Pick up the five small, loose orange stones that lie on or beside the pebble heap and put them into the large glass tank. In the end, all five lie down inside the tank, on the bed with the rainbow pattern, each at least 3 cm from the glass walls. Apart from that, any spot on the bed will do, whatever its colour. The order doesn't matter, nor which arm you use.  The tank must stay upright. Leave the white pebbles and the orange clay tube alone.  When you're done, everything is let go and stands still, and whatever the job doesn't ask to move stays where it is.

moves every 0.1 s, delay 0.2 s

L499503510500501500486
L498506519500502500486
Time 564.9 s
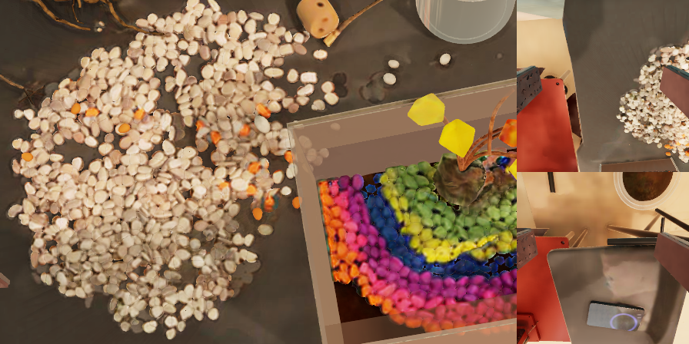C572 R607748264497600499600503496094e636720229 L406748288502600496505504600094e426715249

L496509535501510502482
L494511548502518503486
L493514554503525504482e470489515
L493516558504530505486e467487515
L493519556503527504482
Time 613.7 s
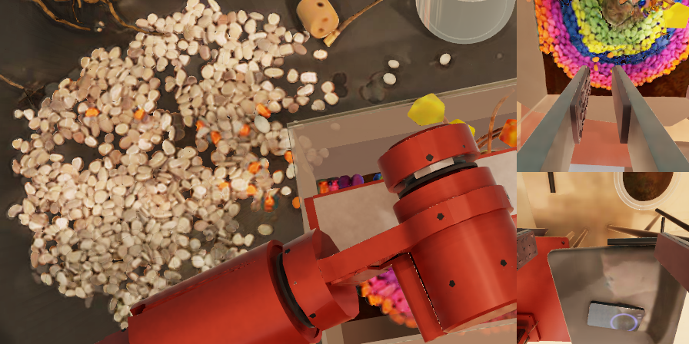C572 R607748264497600499600503496094e636720229 L492728306509599505594490533016e433679268

L444476520487466488500
L443493522488468489500
L444506523490471490500
L456524519492479493500
L467538515495486496500e483523494
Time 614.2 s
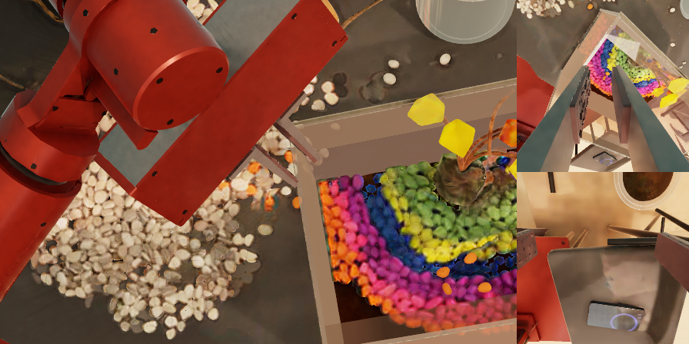C572 R607748264497600499600503496094e636720229 L465721318527596495560487579016e417679271

L484553509497493498500e495530491
L496563505
L506565500
L512563497
L513553496
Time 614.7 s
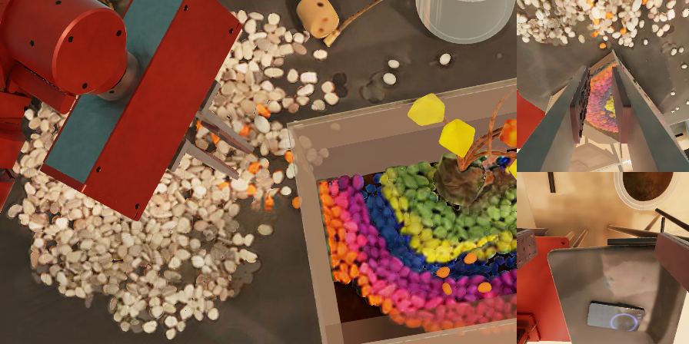C572 R607748264497600499600503496094e636720229 L458749323532595494548489587016e410691268

L512542497
L509527498
L506516498
L502507499
hold
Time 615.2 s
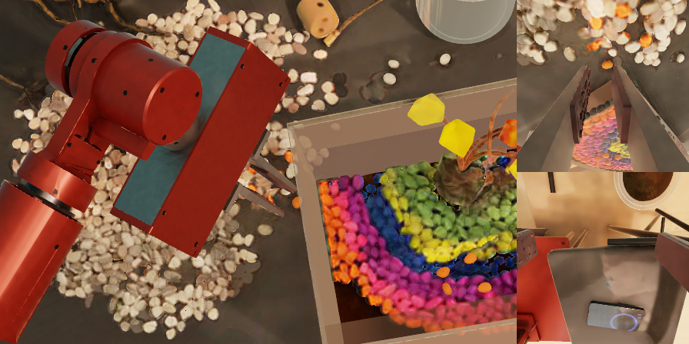C572 R607748264497600499600503496094e636720229 L463768322532595494548489587016e414699264

hold
hold
L503504500
L506507500
L506507500
L505506499
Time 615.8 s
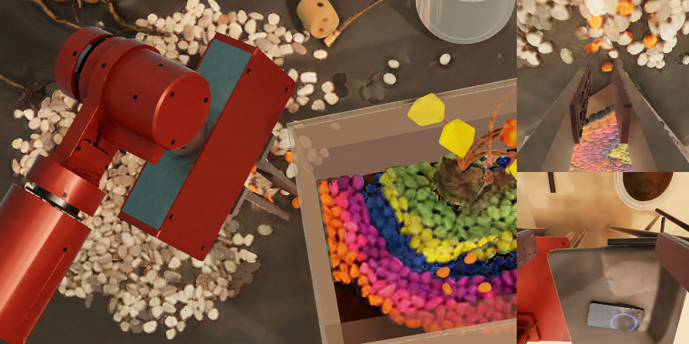C572 R607748264497600499600503496094e636720229 L464770322532595494548490587016e415699264

L504504499
L502503500
hold
hold
hold
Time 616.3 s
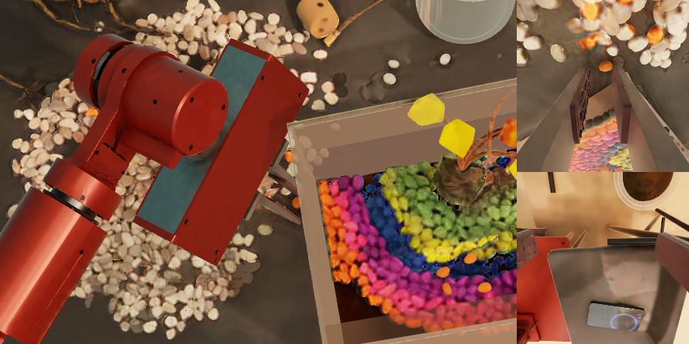C572 R607748264497600499600503496094e636720229 L466773321532595494548490587016e417699264

hold
L502501500
L503502500
L502503500
L501505500
L501505500
L501504500
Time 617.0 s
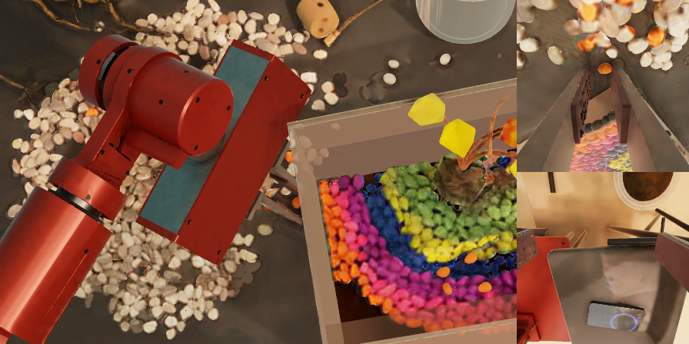C572 R607748264497600499600503496094e636720229 L466774322531595494548490587015e417699264

L501503500
L501502500
Le495499501
Le495499501
hold
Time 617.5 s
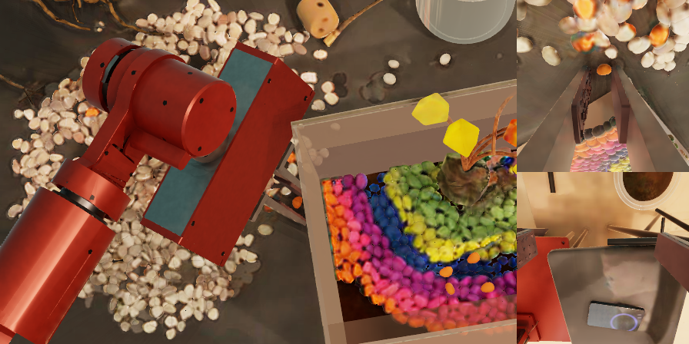C572 R607748264497600499600503496094e636720229 L467775322531595494548490587015e418699264

hold
hold
L499501499
L499501498
L498501496499499501500
L497502494499498501500
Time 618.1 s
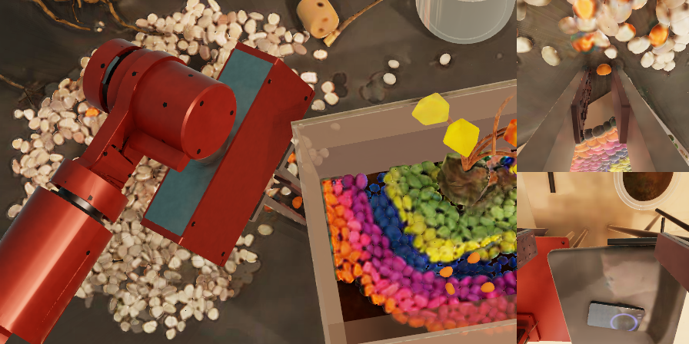C572 R607748264497600499600503496094e636720229 L467775322532595494548489587015e416699264

L496501493499497501500
L495501492498497502500
L495501492498497502500
L495501491498497502500
L495501493498497502500e491502499
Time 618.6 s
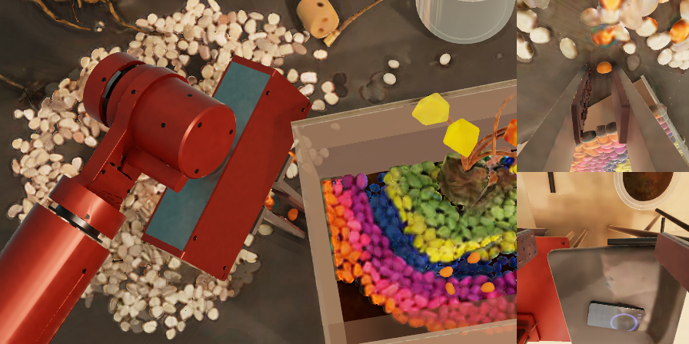C572 R607748264497600499600503496094e636720229 L465775317529595493544493589015e414703262

L496501494498498501500e492501500
L496501495
L498501497499499501500
hold
hold
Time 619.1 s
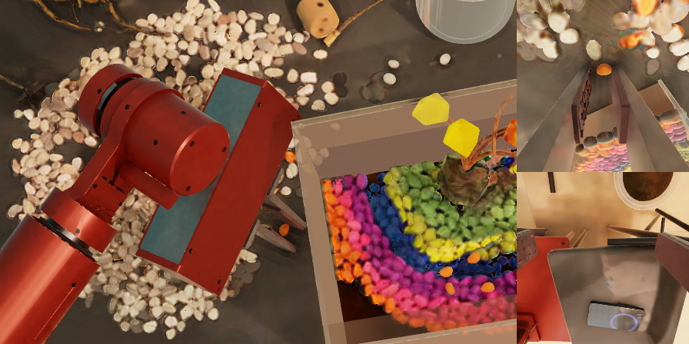C572 R607748264497600499600503496094e636720229 L464775315528596492542495591015e412704262

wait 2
L500499500
L500497500
L499497501
L499498502
L500500502
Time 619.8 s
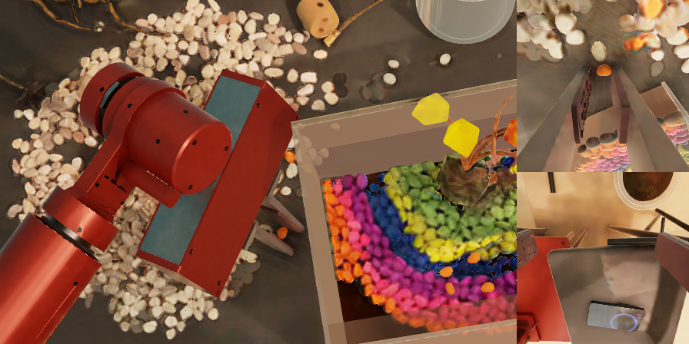C572 R607748264497600499600503496094e636720229 L463775315527596491542497591015e412704262

L500502501
hold
hold
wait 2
L500500501501500500495
L500500500500500500495
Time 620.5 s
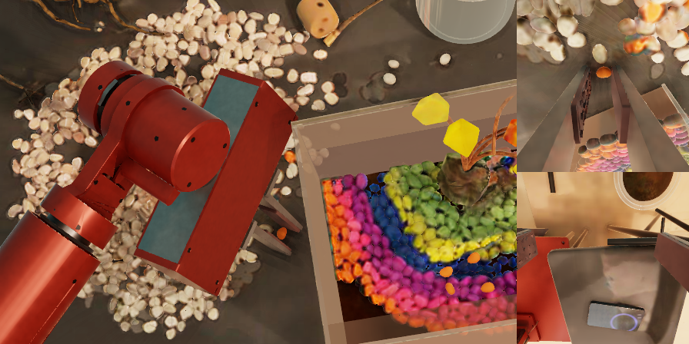C572 R607748264497600499600503496094e636720229 L463775315527596491542497591014e412703262

L500500500500500500493
L500500501500500500494
L500500500500500500495
L501500500500500500495
L500501499500500500495
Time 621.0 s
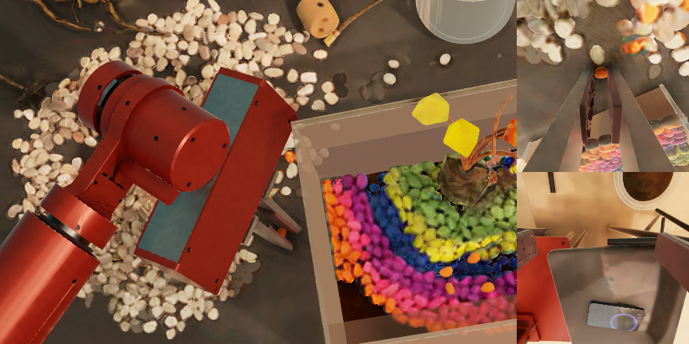C572 R607748264497600499600503496094e636720229 L463775315527596492542496591009e412703262

L500500500500500500505
hold
hold
hold
hold
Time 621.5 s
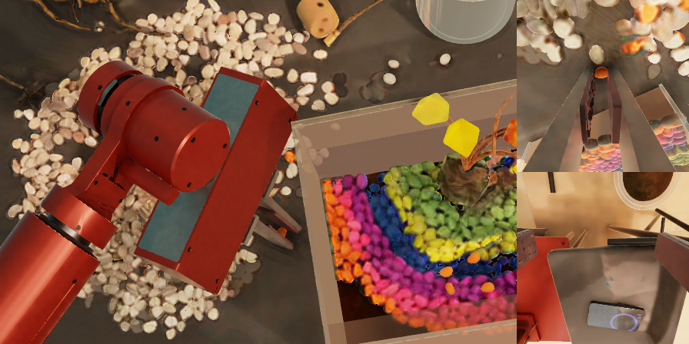C572 R607748264497600499600503496094e636720229 L463775315527596492542496591009e412703262

L499496500
L498491501
L498491501
L498492501
L499495500
hold
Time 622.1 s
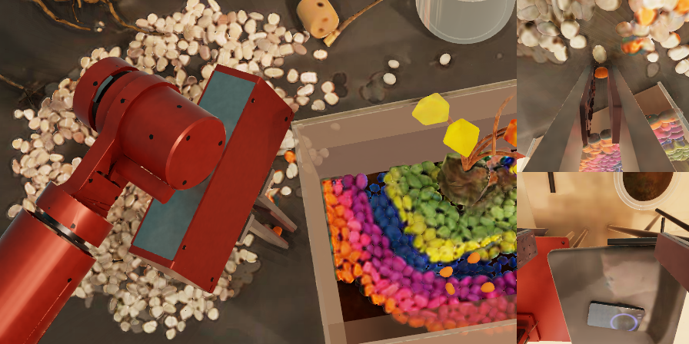C572 R607748264497600499600503496094e636720229 L462773315526596491542497591009e411703263

hold
hold
L496489501
L494478503
L490461504
L486447505
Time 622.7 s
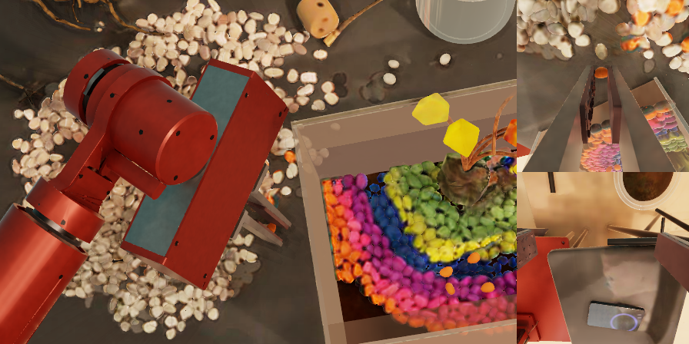C572 R607748264497600499600503496094e636720229 L461768316526596491542497591009e410700264

L487440505503505501500
L490437504504510502500
L500439501507519503500
L510441498511526504500e516473510
L526456492511529505500e526482506
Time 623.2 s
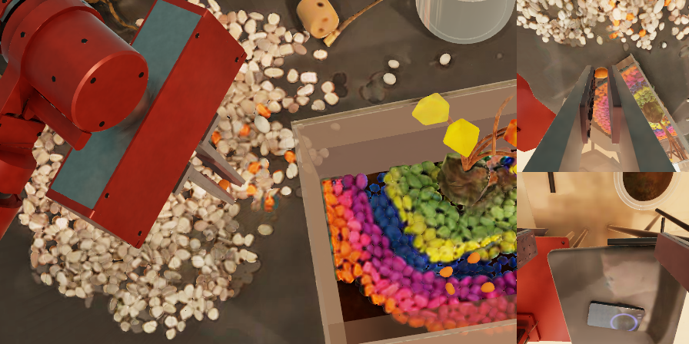C572 R607748264497600499600503496094e636720229 L455736318523597493556493583009e409688269

L539468488511530505500
L550486485512532505500
L558501484513534506500
L559517485510528505500
L557528487508521504500
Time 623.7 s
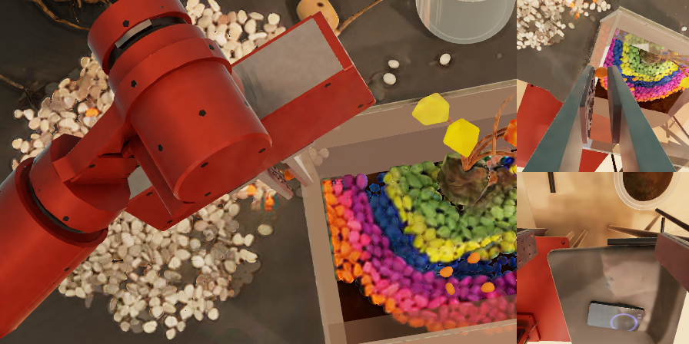C572 R607748264497600499600503496094e636720229 L477723311513599506593486533009e422681270

L551539490504512502500
L544546493501503500500
L537550495
L531554498
L521546500
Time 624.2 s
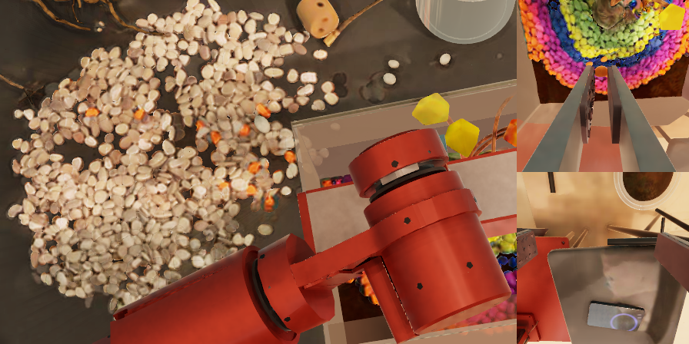C572 R607748264497600499600503496094e636720229 L503744306512599511598487514009e438685265

L512536501
L507525501
L503518502
L502513501
L501509501
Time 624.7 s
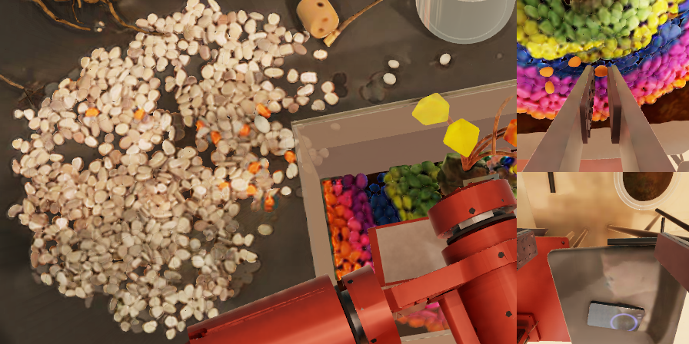C572 R607748264497600499600503496094e636720229 L510763305513599511598486513009e443686263

L501505501500500501514
L501502500500500502507
hold
hold
hold
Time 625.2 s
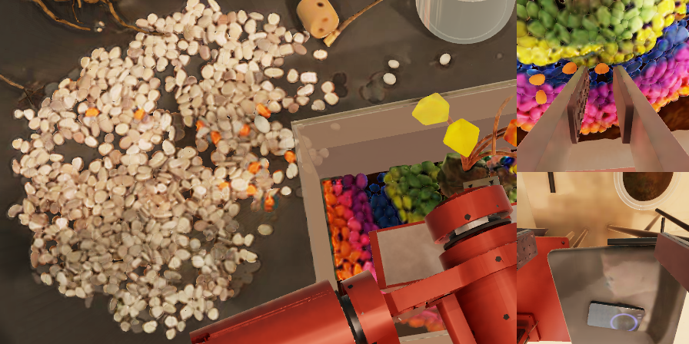C572 R607748264497600499600503496094e636720229 L510765306513599511598486513016e442687263

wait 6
L499492499500500500500
L498483498
L497467497
L496453496e499499501
L494444496500500500508e502497500
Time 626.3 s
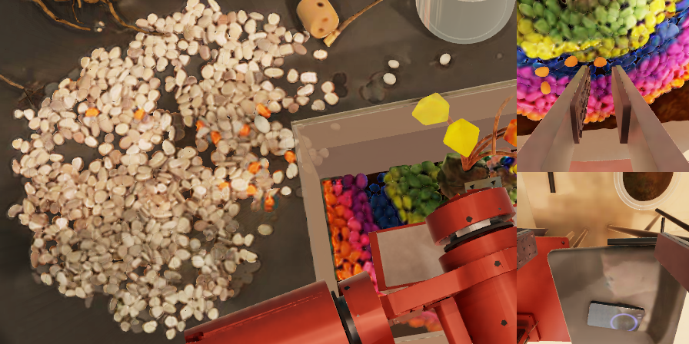C572 R607748264497600499600503496094e636720229 L510758304512599511598486513016e442685263

L495440494500500500508
L495442494
L496447496
L497463498
L498476498
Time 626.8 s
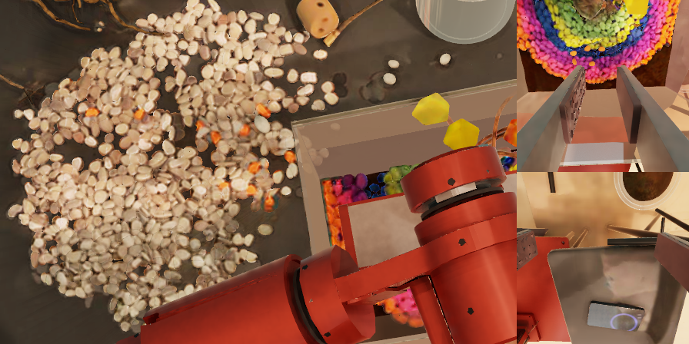C572 R607748264497600499600503496094e636720229 L506726302512599512598487513024e441677266

L499489499
L499498500
hold
hold
hold
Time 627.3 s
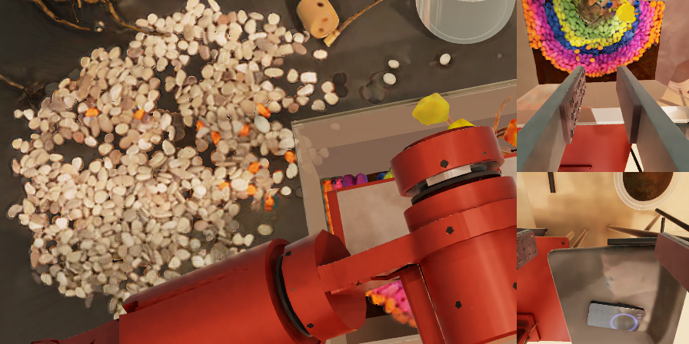C572 R607748264497600499600503496094e636720229 L506721302512599512598487513024e441672267

hold
hold
hold
hold
hold
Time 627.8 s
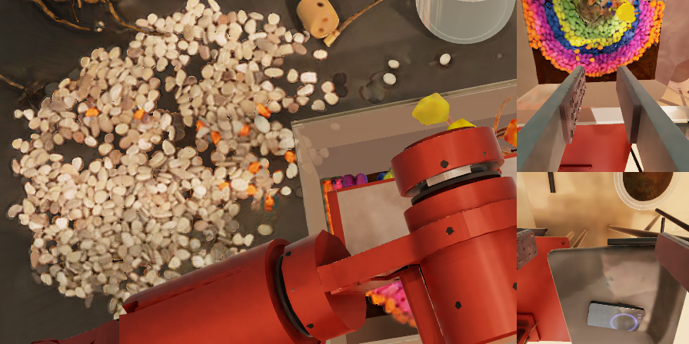C572 R607748264497600499600503496094e636720229 L506721302512599512598487513024e441672267

hold
hold
hold
hold
hold
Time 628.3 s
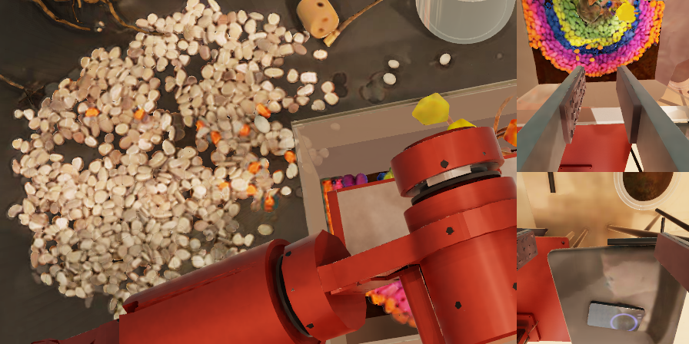C572 R607748264497600499600503496094e636720229 L506721302512599512598487513024e441672267

done
